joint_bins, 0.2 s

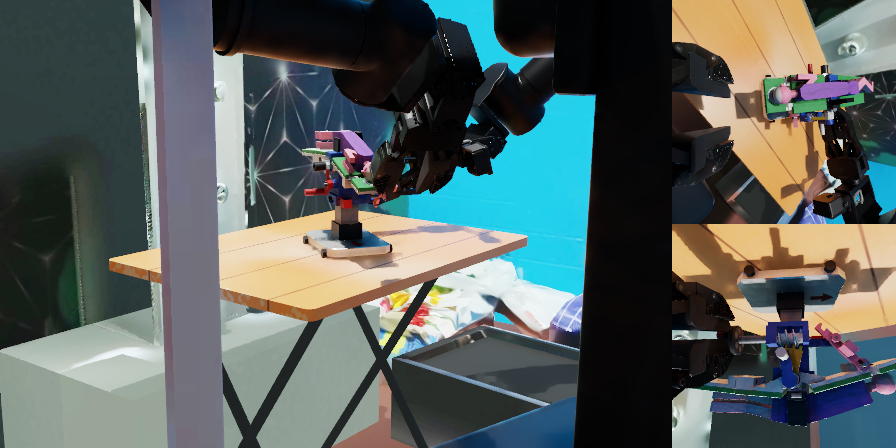R joints -55 -45 99 -72 45 -24 -33, 434 -53 89, 30 91 -27, 9 26 96, 9. L joints -29 62 -107 -146 51 6 71, 177 69 131, 64 -29 -71, -42 -91 0, 35. Camera -696 858 311, 78 -60 -20, -61 -79 0

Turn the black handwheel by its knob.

127 124 127 123 127 128 130 0 128 128 128 128 128 128 128 113
